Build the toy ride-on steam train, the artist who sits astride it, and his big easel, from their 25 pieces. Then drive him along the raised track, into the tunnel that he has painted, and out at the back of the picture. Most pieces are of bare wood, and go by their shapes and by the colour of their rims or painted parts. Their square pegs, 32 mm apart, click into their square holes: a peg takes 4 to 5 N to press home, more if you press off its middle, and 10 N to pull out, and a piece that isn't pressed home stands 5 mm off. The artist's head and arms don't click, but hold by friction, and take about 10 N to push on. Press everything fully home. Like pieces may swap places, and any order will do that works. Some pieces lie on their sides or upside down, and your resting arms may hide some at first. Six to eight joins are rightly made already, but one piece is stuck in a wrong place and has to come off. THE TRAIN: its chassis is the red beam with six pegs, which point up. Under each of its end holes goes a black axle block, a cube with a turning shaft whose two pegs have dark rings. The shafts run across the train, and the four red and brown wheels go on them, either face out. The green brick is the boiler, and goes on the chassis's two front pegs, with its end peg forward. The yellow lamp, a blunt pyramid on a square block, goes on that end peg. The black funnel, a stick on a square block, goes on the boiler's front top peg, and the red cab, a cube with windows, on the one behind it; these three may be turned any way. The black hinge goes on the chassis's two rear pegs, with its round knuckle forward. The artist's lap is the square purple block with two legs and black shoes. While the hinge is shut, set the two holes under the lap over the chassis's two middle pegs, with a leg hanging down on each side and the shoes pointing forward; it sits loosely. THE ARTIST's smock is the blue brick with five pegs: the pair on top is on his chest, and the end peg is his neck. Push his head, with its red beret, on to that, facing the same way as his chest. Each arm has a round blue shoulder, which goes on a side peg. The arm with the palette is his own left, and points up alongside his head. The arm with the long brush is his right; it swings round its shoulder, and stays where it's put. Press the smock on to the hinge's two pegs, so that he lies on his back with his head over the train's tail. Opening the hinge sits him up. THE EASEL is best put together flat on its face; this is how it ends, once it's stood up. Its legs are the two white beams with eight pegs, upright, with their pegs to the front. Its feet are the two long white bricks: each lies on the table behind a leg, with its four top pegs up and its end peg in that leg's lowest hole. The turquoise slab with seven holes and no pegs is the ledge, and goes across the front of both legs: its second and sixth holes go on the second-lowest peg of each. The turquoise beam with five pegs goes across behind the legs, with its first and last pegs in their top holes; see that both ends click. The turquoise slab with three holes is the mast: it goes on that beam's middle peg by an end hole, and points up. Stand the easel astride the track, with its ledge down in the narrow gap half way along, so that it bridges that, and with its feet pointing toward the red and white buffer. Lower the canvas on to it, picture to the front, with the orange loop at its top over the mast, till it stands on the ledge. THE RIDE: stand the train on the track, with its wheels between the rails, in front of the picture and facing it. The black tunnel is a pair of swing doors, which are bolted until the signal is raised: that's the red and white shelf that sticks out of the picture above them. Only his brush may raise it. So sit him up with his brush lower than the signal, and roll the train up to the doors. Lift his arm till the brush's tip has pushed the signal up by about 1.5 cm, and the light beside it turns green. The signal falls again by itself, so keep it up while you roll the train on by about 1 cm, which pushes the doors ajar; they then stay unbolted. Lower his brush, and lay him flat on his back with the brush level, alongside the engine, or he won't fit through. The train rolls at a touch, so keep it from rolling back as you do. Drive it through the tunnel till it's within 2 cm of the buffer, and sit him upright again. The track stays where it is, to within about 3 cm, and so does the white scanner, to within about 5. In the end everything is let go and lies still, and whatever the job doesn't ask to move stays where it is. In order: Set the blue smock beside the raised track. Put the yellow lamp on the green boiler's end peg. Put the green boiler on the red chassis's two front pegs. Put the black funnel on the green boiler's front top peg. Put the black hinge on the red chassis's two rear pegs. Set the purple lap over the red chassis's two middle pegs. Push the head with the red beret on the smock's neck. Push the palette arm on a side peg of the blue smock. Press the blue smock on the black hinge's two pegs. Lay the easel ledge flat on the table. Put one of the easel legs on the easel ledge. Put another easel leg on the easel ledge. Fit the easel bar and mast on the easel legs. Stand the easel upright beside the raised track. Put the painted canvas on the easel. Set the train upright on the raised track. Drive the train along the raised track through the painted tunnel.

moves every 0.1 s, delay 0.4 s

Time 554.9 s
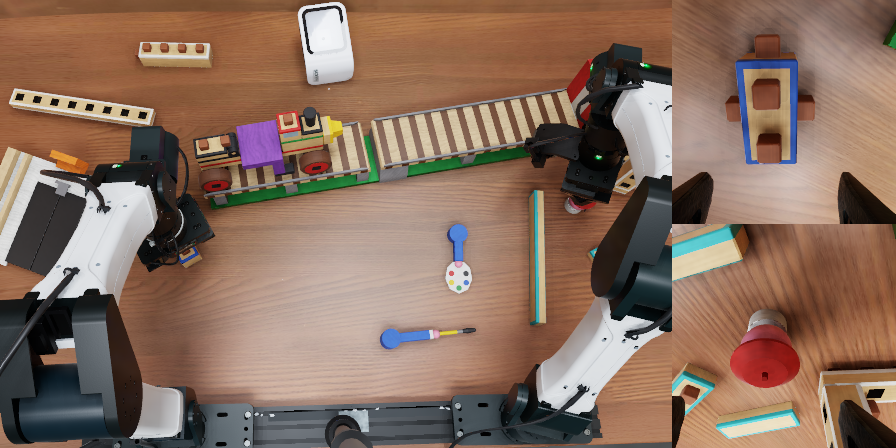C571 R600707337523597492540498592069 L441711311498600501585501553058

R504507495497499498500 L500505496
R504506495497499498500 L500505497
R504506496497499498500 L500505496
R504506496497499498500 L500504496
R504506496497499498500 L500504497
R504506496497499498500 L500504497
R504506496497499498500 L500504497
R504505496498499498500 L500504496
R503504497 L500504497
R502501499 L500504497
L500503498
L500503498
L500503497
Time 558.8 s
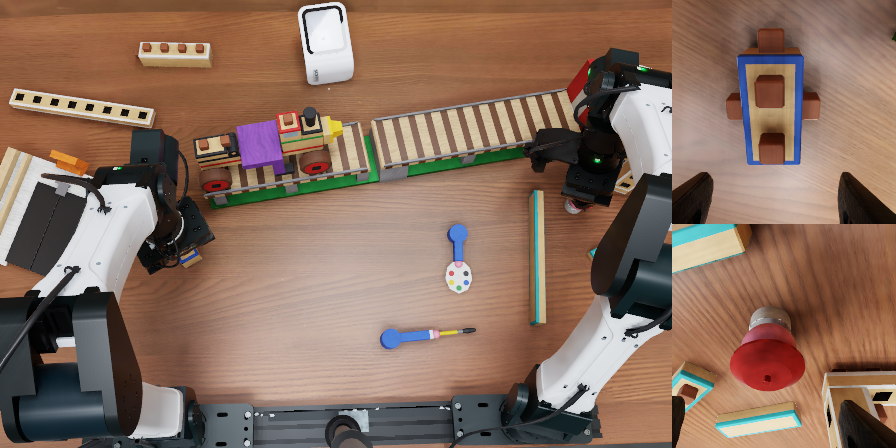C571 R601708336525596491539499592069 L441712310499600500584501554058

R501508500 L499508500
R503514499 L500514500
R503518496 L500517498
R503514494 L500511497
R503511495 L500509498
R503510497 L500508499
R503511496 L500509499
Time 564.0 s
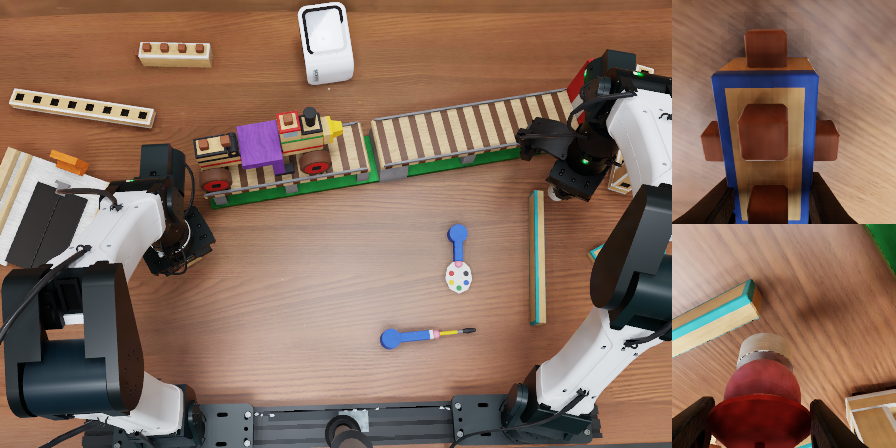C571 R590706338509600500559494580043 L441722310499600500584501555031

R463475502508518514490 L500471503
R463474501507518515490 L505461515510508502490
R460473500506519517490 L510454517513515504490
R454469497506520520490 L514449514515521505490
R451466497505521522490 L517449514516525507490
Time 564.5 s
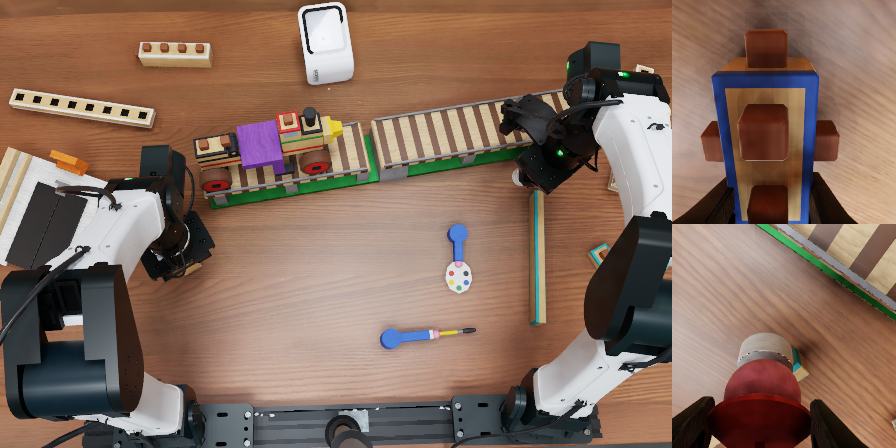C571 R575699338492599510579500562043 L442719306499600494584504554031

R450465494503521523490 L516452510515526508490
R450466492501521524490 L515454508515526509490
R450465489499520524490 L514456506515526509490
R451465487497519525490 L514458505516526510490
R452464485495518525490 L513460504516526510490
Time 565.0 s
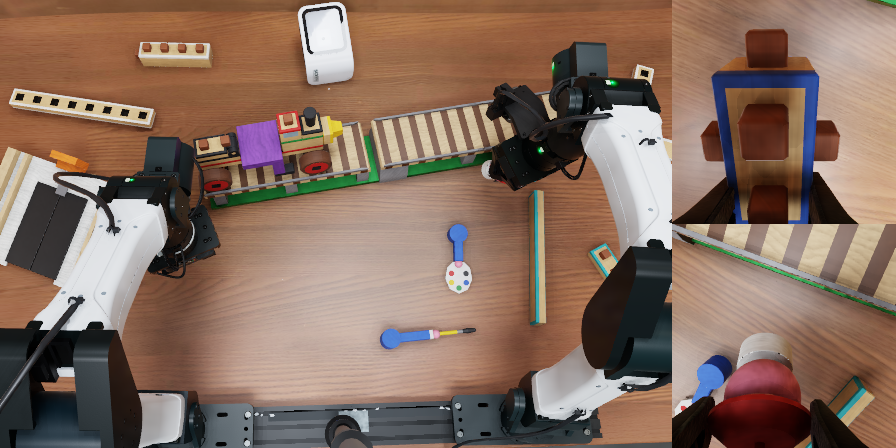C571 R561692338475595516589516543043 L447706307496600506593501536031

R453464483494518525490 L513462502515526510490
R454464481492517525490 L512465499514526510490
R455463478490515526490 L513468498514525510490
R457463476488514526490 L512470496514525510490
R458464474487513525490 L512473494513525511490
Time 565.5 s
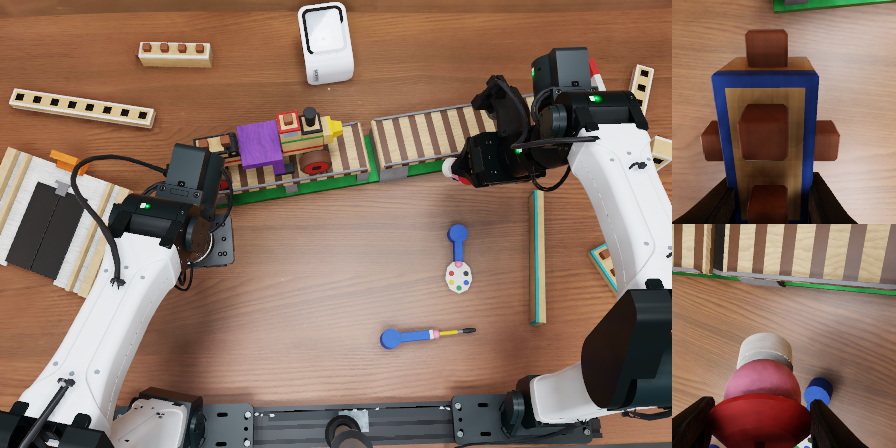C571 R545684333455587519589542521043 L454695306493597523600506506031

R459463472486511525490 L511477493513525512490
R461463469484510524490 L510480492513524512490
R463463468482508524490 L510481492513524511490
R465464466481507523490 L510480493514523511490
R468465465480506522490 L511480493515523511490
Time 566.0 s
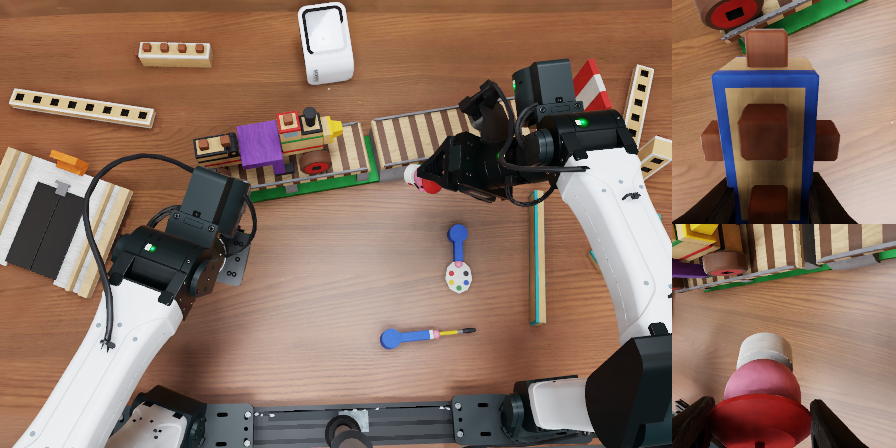C571 R531676325435575516575566498043 L461685304494591540596517476031

R470465463479505521490 L511481493516523511490
R472465461478503520490 L510482493516523510490
R474466460477502520490 L509483492516522510490
R477468459476500519490 L509483491516522511490
R479470458475499517490 L509483490517522511490
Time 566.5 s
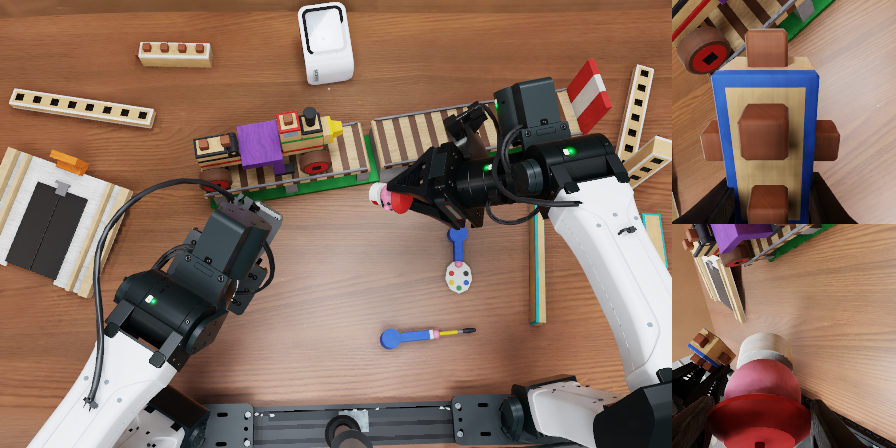C571 R519667315420560507556578474043 L467680300500584554582531453031

R482473458475497516490 L508484490517521510490
R485476460476496514490 L505485491517519509490
R490479468481496511490 L503487494513514508490
R488485477488497508490 L501489495511511507490
R486490484494498506490 L501490496510509505490
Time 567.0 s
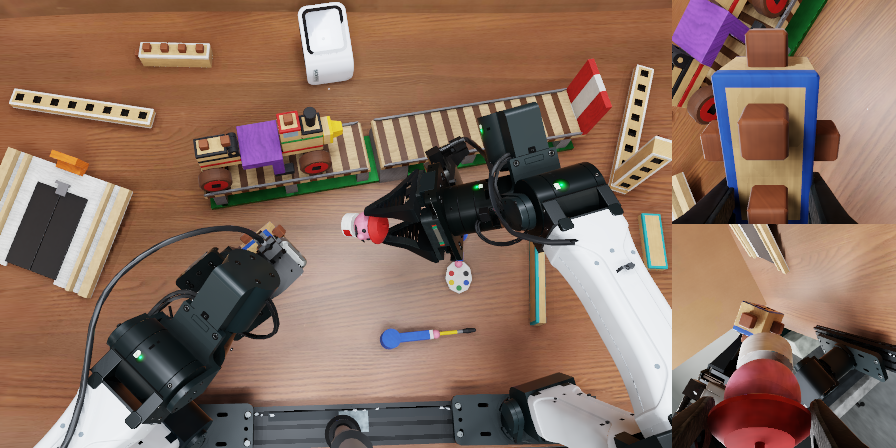C571 R511661302410543493541576450043 L472676295511573567562548438031

R486493485495498504490 L500492496509507504490
R489495486494499503490 L500491497508506504490
R491495488495499502490 L500491498507505503490
R492495489496499502490 L500491498507505502490
R492495490497499502490 L501492498507505502490
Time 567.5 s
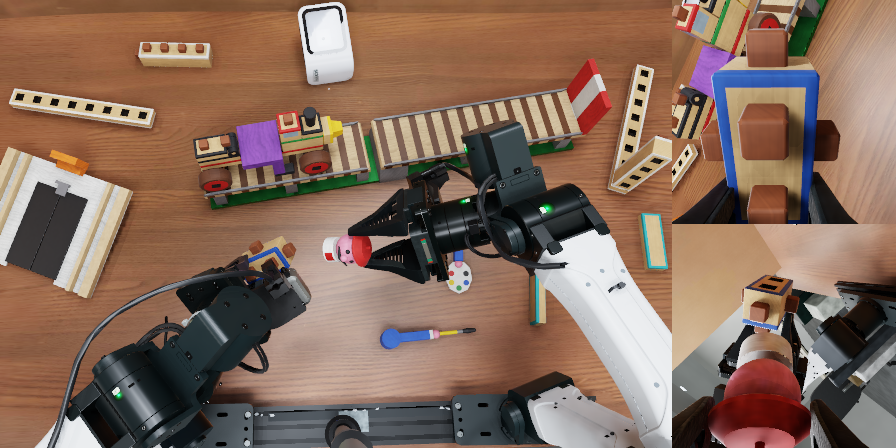C571 R506659296407534485536572440043 L474674292518565574550559436031

R492496490 L501492498507505502490
R494495490 L500492498506504502490
R496494491 L499492499505502501490
R498493492 L499493500504501500490
R499492493 L499494500504501500490
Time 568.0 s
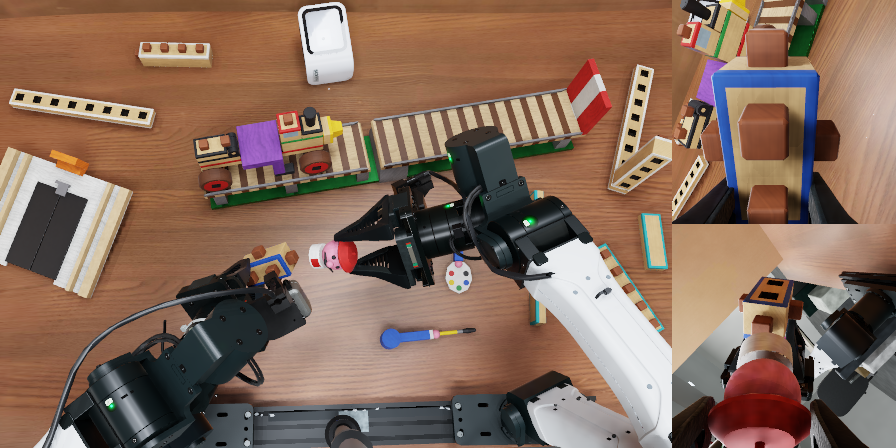C571 R502661295407531483535570437043 L474673291521562575544563436031

R500492493 L499494500504501500490
R500491493 L499493500504501500490
R500491493 L500493500504501500490
R499491493 L500493500504501500490
R500491493 L500493500503501500490
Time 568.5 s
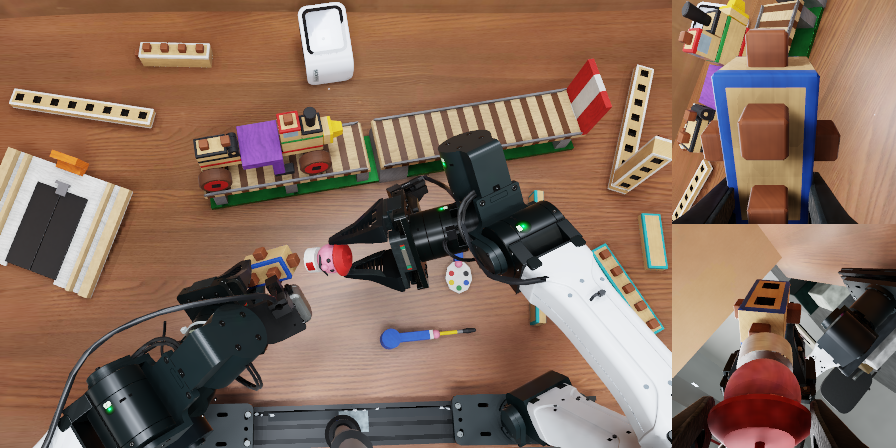C571 R501661294407531482535568435043 L474673291521562576543564436031

R500491493 L499493500503501500490
R499491493 L499493500503501500490
R499491493 L500493500503501499490
R500491493 L500493500503501499490
R500491493 L500493500503501499490
R500491493 L500493500503501499490
R500491493 L500493500503501499490
R500491493 L499494500503500500490
R500491493 L500495500
R500491493 L500496501
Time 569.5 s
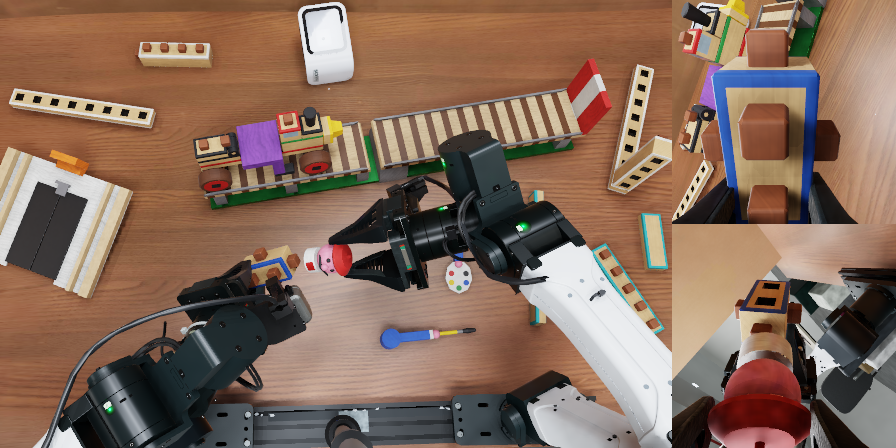C571 R501661294407531482535567435043 L474673291521561576542564436031

R499493494 L499497501
R499497497 L499497501
L499497501
L499497501
L499497501
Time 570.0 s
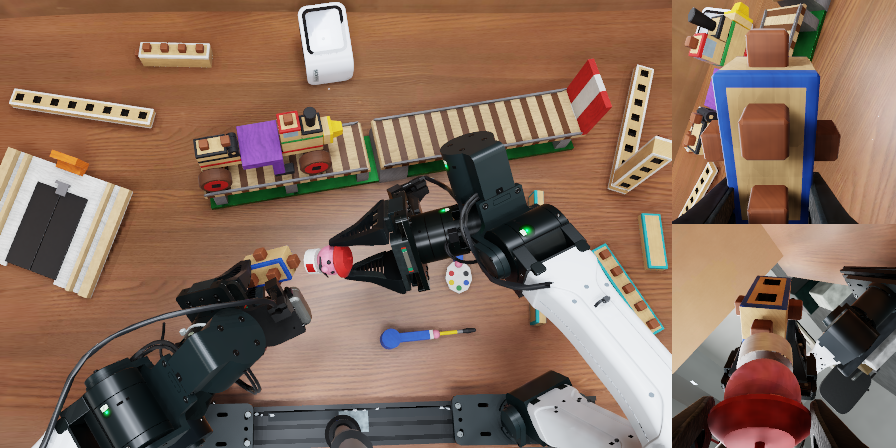C571 R501659293406531483534570437043 L474672291522560577542565437031

L499497501
L500497501
R495502499 L500497500
R491504499501500501490 L500497500
R492505499 L500497500
R494505499 L501498500
R495504500 L501498500
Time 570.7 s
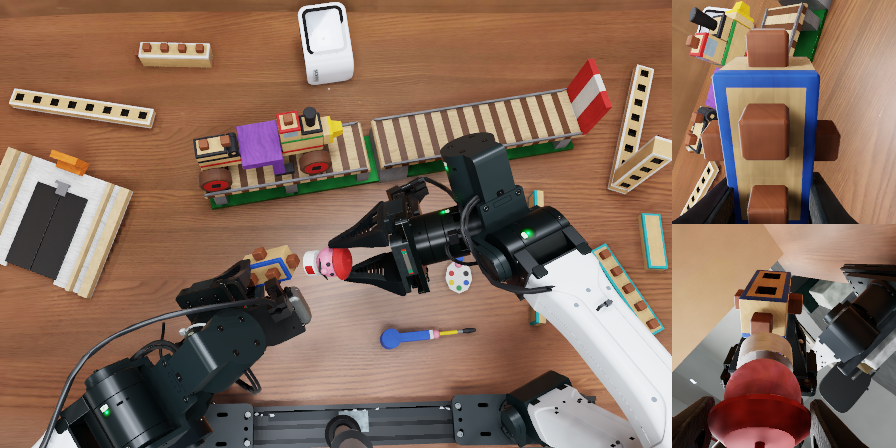C571 R501659293406530482534570438043 L474672291521560577542566438031

R496504501 L502497500500501499490
R497504501 L502497500
R497504503 L504496499500502498490
R497505504 L505496498500502497490
R498505506 L505496498500503497490
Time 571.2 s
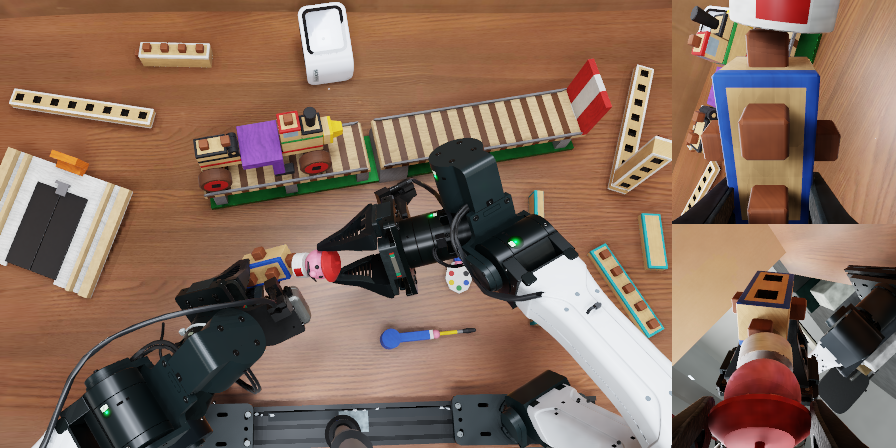C571 R498660292406529482534571438043 L474672291521560578542566438031

R498506507 L505497498500503497490
R498506507 L505497498499503498490
R498506507 L505497498499502497490
R498505507 L506497498499502496490
R498505507 L506497498499502496490
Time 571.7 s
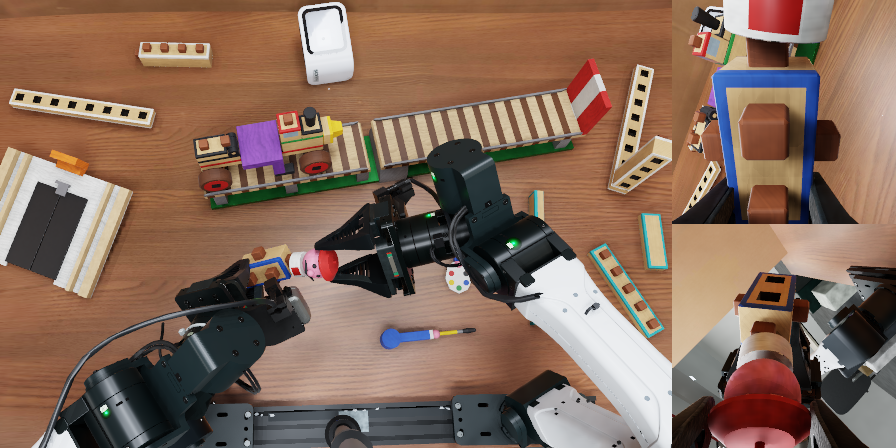C571 R497660292406529482533571438043 L474672291521559578541567438031

R498505507 L506497499499502496490
R498505507 L506497499499502496490
R498505507 L506497498499502496490
R498505507 L507497498499502496490
R499504507 L507496498499502496490
R499503506 L507496499499502496490
R499503506 L507496498499502496490
R499502509502503498490 L508497497498503496490
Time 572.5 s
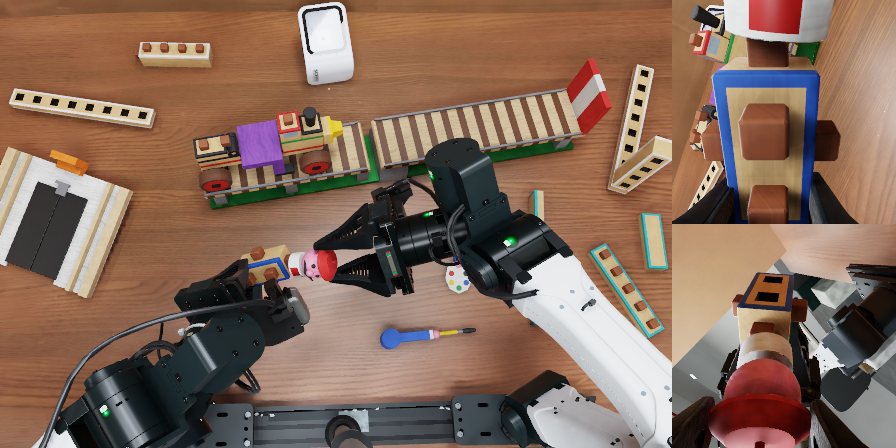C571 R497661292406529481534571438043 L473672291520559578541567438031

R499502511502504498490 L509499496498505496490
R500502514503505497490 L511500494497506496490
R500502516504506497490 L513502492496508496490
R500502518505506497490 L515503491495509496490
R500502520505507497490 L516505489494510496490
R500501520505507497490 L516505489494510496490
R500501518505507497490 L516504490495510496490
R500500515504505497490 L515504491495509497490
R501499515504505497490 L514504491495509497490
R500499515504505498490 L514504491495509497490
R500499515505505498490 L514503491495509497490
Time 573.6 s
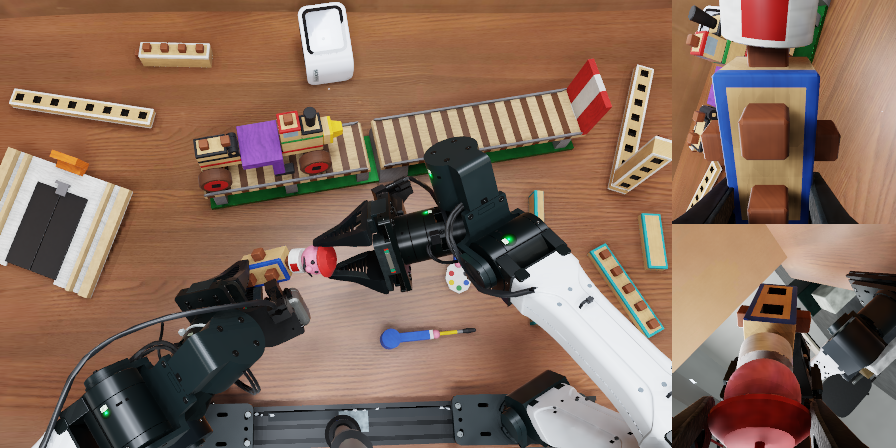C571 R497662294406530483533571438043 L474672291521560577540567437031

R500499516504505498490 L514503491495509497490
R500499516504505498490 L514503491495509497490
R499501512503504498490 L514500492497508495490
R497503508502502498490 L514496494498506494490
R495509504498497496490 L519488494499508490490
R493515501494492494490 L525480494500509486490
R491521502495488492490 L534472491500514482490
R489528501497487491490 L543465487500518478490
R488529501497490491490 L545463486500520477490
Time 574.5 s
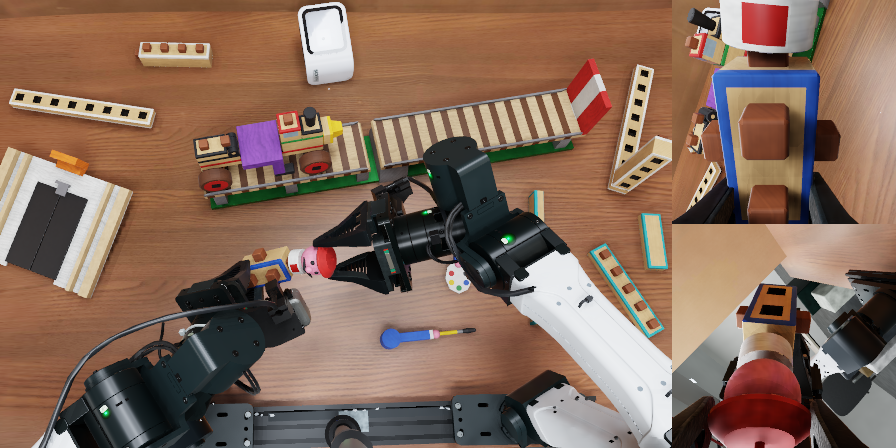C571 R497662294406530482534570437043 L474672291521560577540567437031

R488531499495494490490 L547461485500521476490
R490530498498498490490 L547460485501521476490
R492528498501500491490 L546461486501521476490
R493528497500501490490 L547461486501521476490
R494530496499501489490 L547463485500522478490
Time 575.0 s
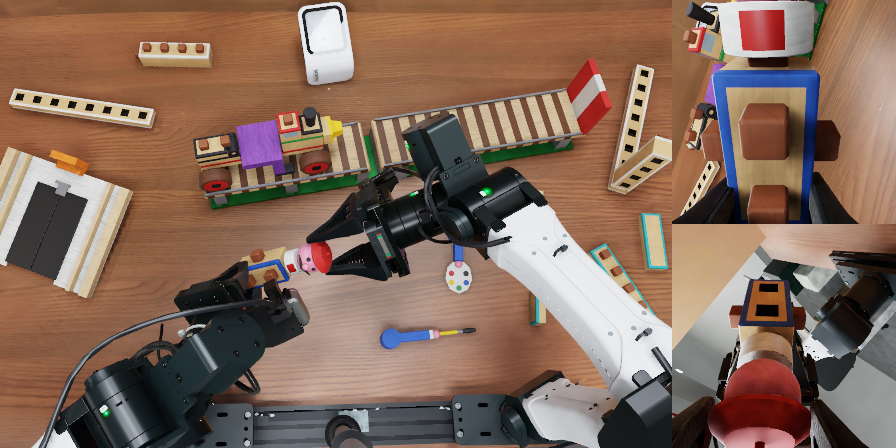C571 R495663295410530468544565438043 L474673291520561577541566437031

R497520498499501492490 L538471487499518482490
R500510500499501495490 L531476490499514485490
R500509500499501496490 L531477490499514485490
R501506500500501497490 L525481492499511488490
R501503501 L520485494500509490490
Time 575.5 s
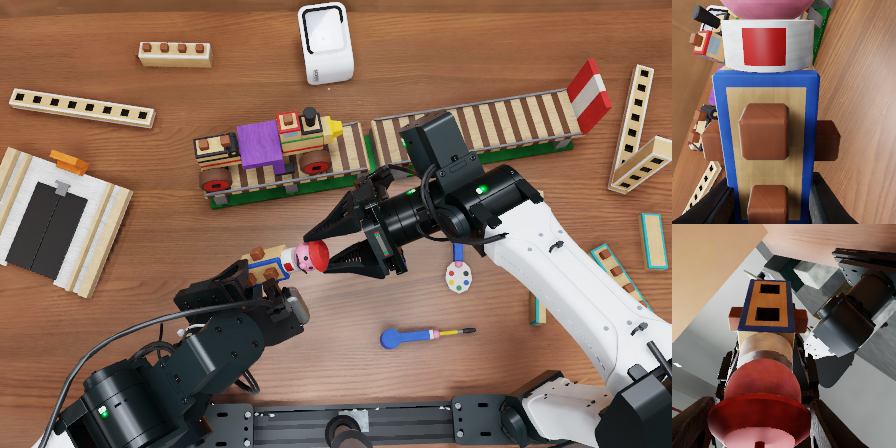C571 R494662295410529469543567439043 L473672291521559578542566438031

R502501501500501499490 L517488496500507492490
R502500502 L515489496500506493490
R502501502 L512491497500505494490
R502501502 L510492498500504496490
R502501502 L507494498500503497490
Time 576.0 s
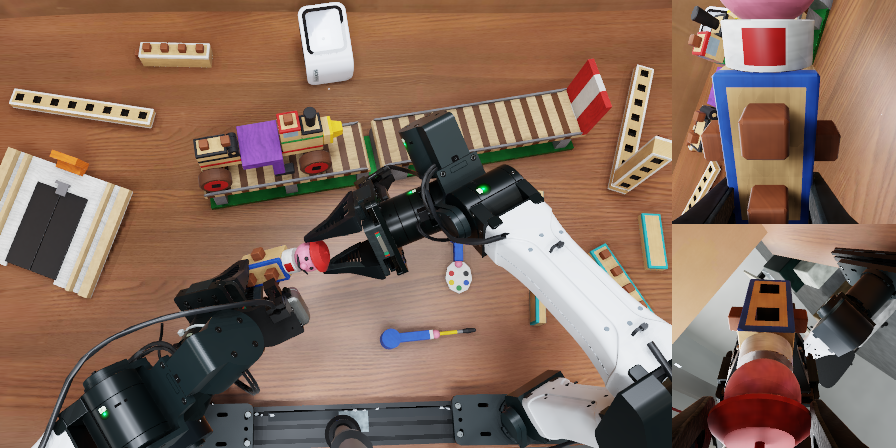C571 R495662295410529468543566438043 L474672291521560578542566438031

R501501502 L505496499500502498490
R501501502 L503497499500501499490
R502501502 L501499499500501500490
R502501502 L502498499
R502501502 L502498499
R502501502 L502498500
R502501502 L502498499
R501501502 L502498499
R501500502 L502498499
L502498499
L502498499
L502498500
L502498499
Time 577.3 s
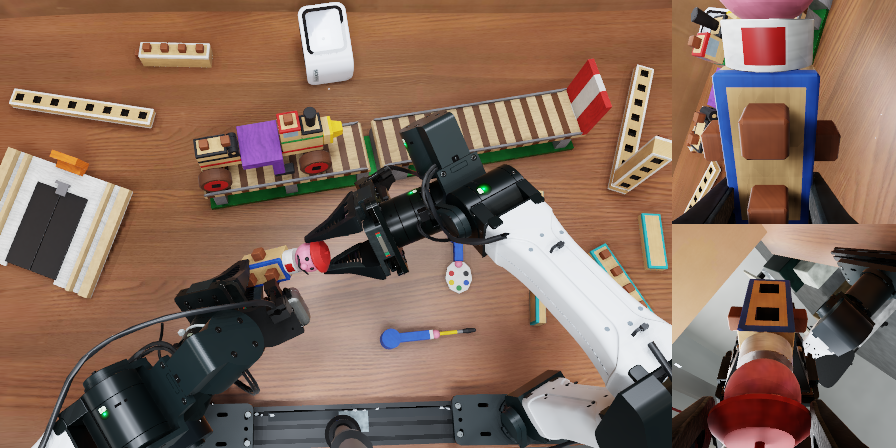C571 R495662295410529468543566439043 L474672291521560578541566438031

L502498499500500499527
L502498500500500499527
L501498500500500498522
R499495499 L501498500
R499494499500499503490 L501498500
R499494499500499503490
R499494499500499503490
R499494499500499503490
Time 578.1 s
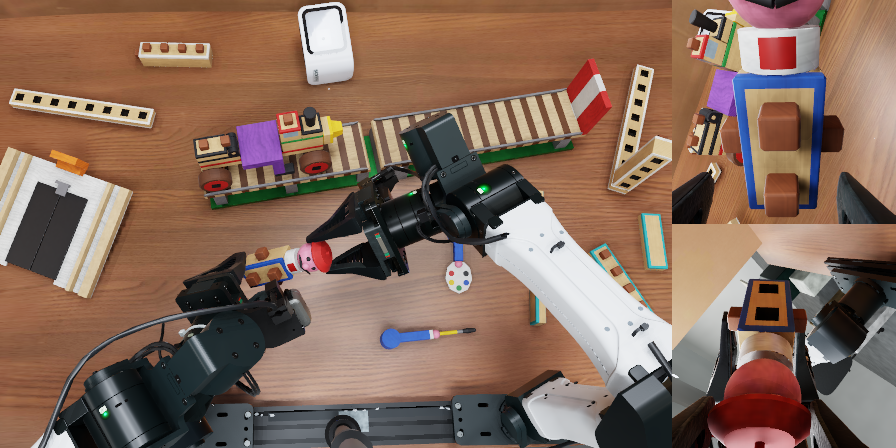C571 R495664295410533470545565438043 L474672291522559578541567438057

R499494499500499503490
R499494498500499503490
R499494498499499503490
R499495497
R500495497
R500496497
R500496497
R500496497
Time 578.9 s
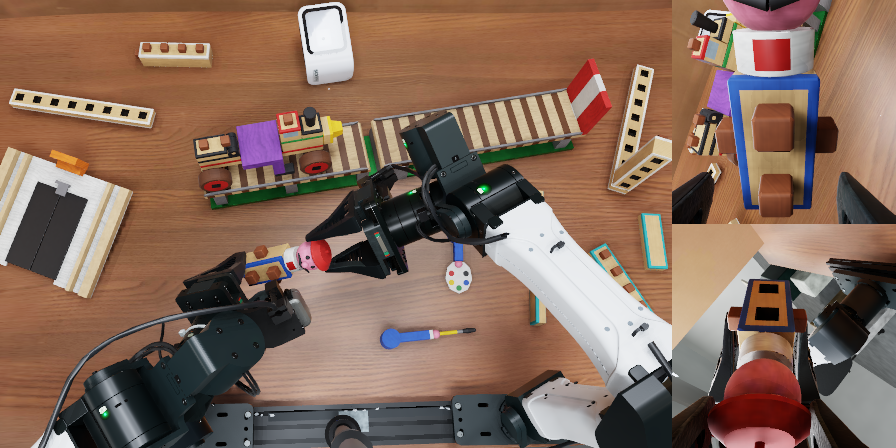C571 R495663296410533471544566439043 L474672291522559578541567438057

R500496497
R500496497
R500496497
R500497497
R500498498
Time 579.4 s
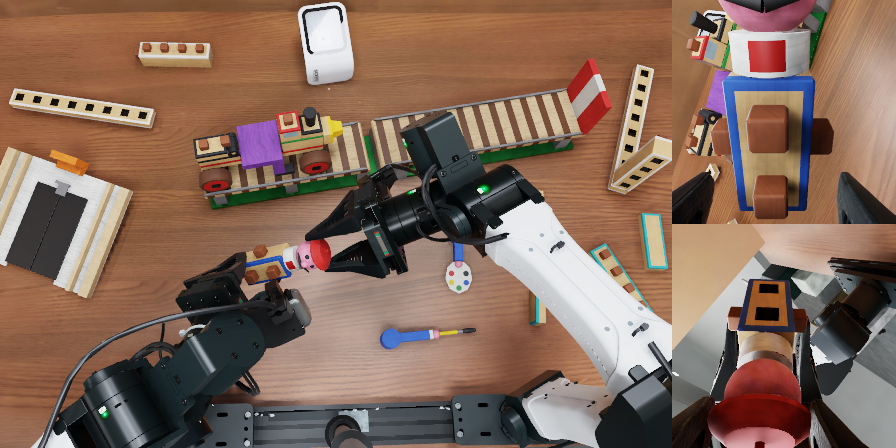C571 R495663296410532471544566439043 L474672291522559577541566437057

R500499498
R500499499
hold
hold
hold
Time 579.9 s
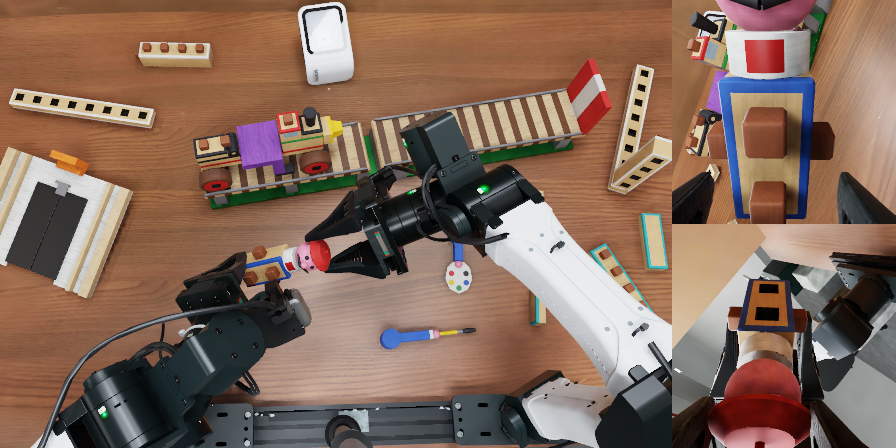C571 R495663295410531470543565438043 L474671291522559577542566437057

R496509501509499500490 L497494493
R492518504517499499490 L495487485500500501500
R491528505522500498490 L493483480
R490535504524500496490 L491480481502497501500
R491536505525501495490 L488492492496489500500
R491535506526501495490 L489504502490483499500
R491533507526502496490 L489516505484480499500
R491532507527502496490 L491522501480483499500
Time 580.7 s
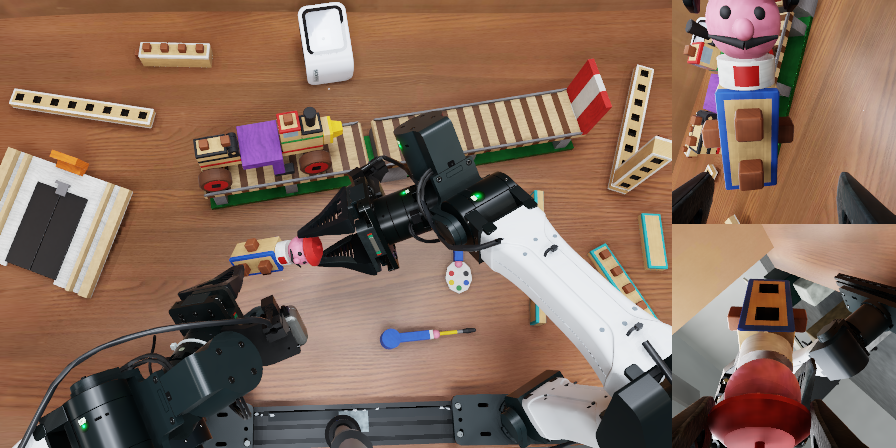C571 R491666298409533475541578453043 L473667283525562574536565433057

R492531507527503496490 L493521498478485497500
R493529507527503496490 L495521496478486496500
R494527508527504496490 L497521494477486495512
R495525508527504496490 L498520493477486494512
R495524508527505496490 L498518493478485493506
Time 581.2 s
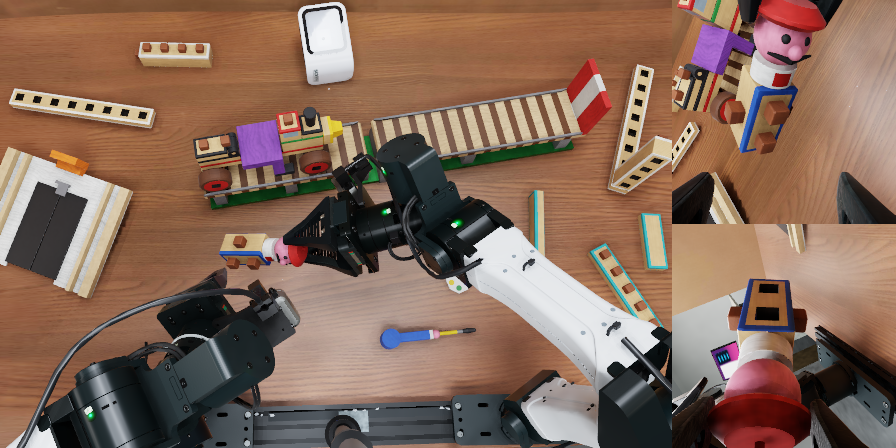C571 R486674300408538488539590483043 L469670285510574566554552434057

R496522508527505496490 L498516493479485492500
R497520508527506496490 L499515493479485491500
R498519508527507497490 L500513493480485490500
R499517507527508497490 L501512492480485489500
R501517506526509497490 L501511492481484488500
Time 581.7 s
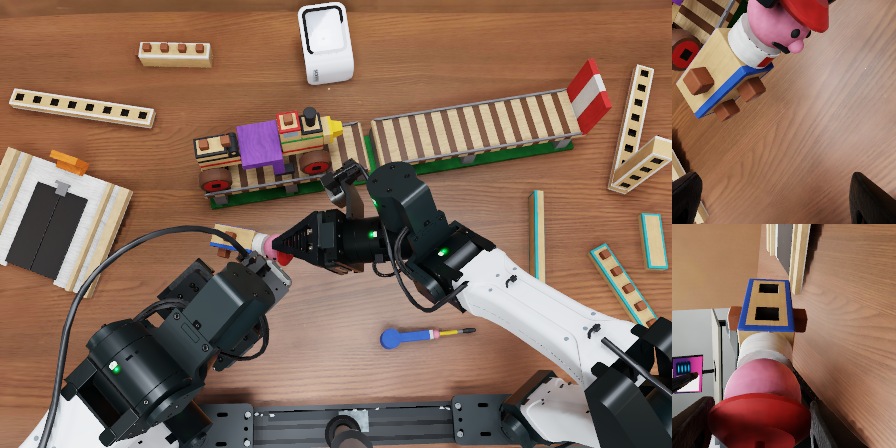C571 R482679302407537503537592515043 L467675285504589546573529438068

R503515506526510497490 L502510493481484488500
R504513506526510497490 L503507494481484487500
R505514506518509495490 L504506495482484487500
R505515506510507494490 L504505496483484486500
R505514506504506495490 L504503497483483485500
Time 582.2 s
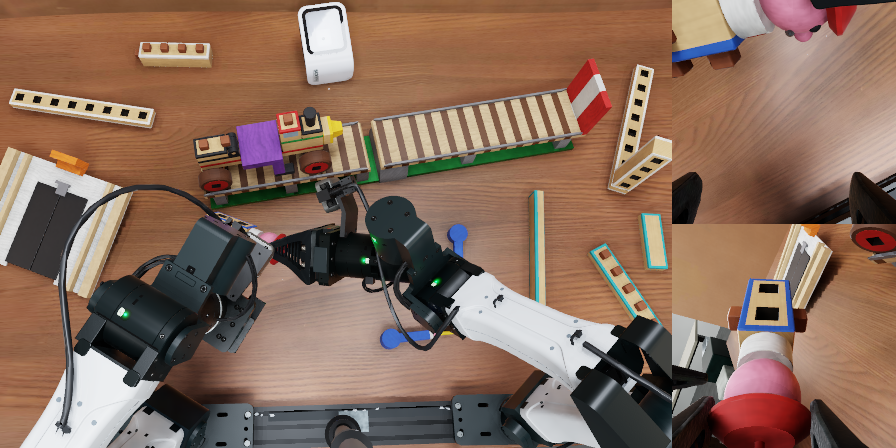C571 R480679302406527519533583545043 L465679285507596526589506454068

R504512504503505496490 L504502497483483485500
R503512503502504496490 L505501499484483485500
R503512502501503496490 L505500500485483484500
R503512502501503497490 L504499501486482483500
R503511501501503497490 L504498502486482483500
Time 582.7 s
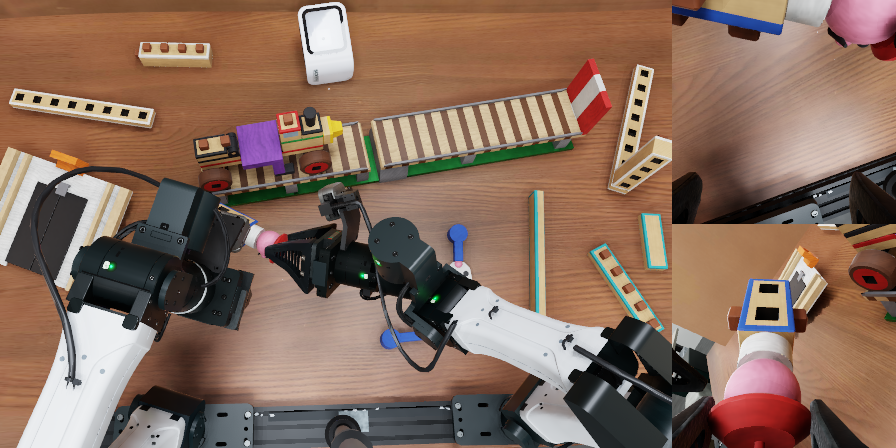C571 R481680303407524528536576554043 L464680287519598511596484479068

R503512501501503496490 L504497503487482483500
R503513501500503496490 L504496505487482482500
R503512501500503496490 L502495506487482482500
R503512501500503496490 L502494507488482481500
R503512501500503496490 L501492509489482481500
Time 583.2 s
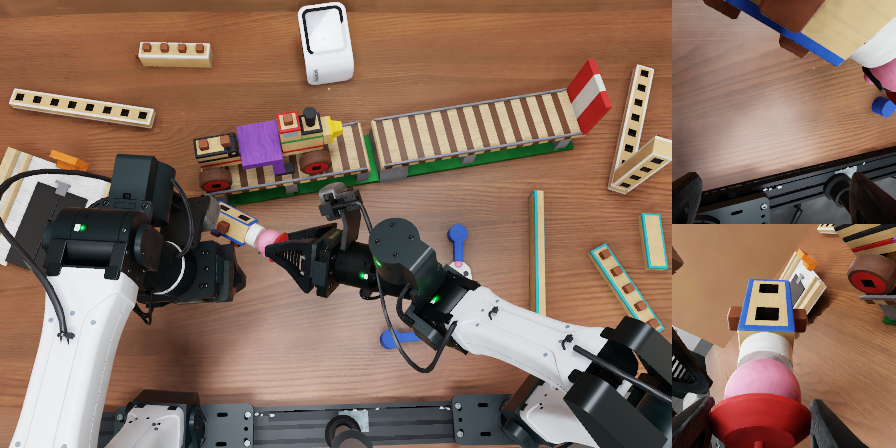C571 R481680303407524528536576555043 L462680290535594504593465509068

R503512501500503496490 L500491510490482481500
R503512501500503496490 L498490511491481480500
R503510501501502497490 L497490511491481480500
R502508501 L495490512492481480500
R501505501 L494489514492481479500
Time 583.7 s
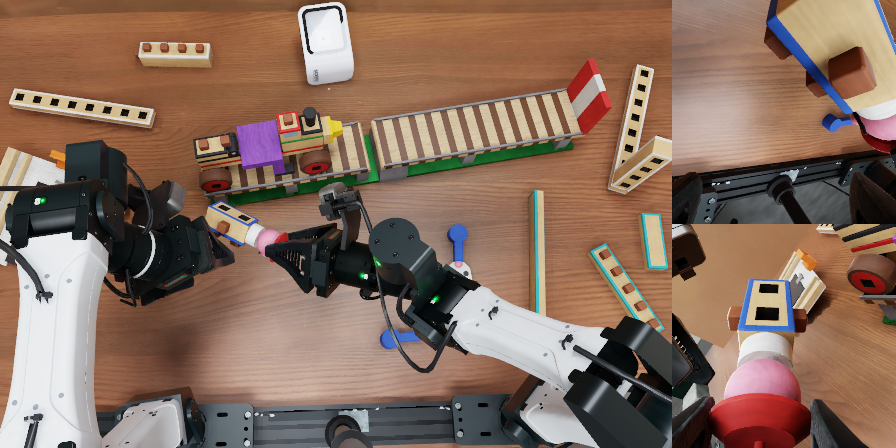C571 R481680303407524528536575555043 L459678295552585505578450537068

R500504501 L492488514493481479500
R500504501 L492488514494482480500
R500504500 L496491510496487484500
R500504500 L505497507497492488500
R500504500 L511502505497496491500
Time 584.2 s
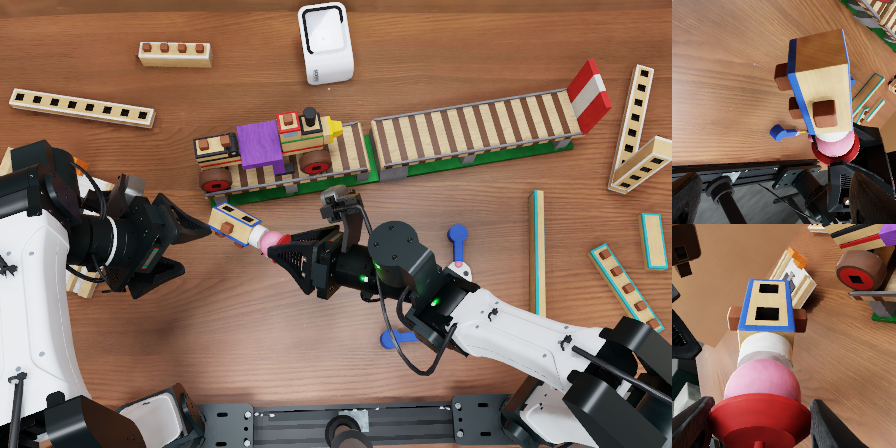C571 R481682303408526530539574555043 L454674301567573516552439560068

R500504500 L513506503497497492500
R500504500 L514509500496498493500
R499503501 L516511496494499493500
R499503500 L517510495494500494500
L517510495495500494500
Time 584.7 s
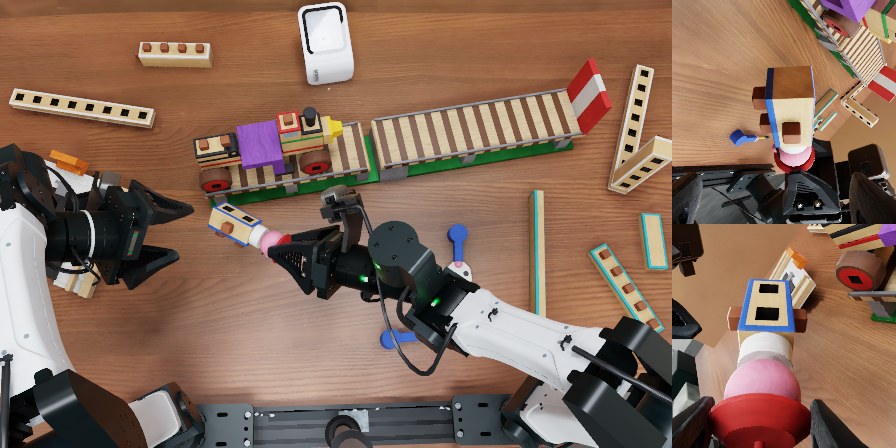C571 R482682303408526530539574555043 L451672305571566525537435566068

L516510495496500494500
L513507493496500495500
L511505492496500495500
L510504491497501496500
L510505491497501496500
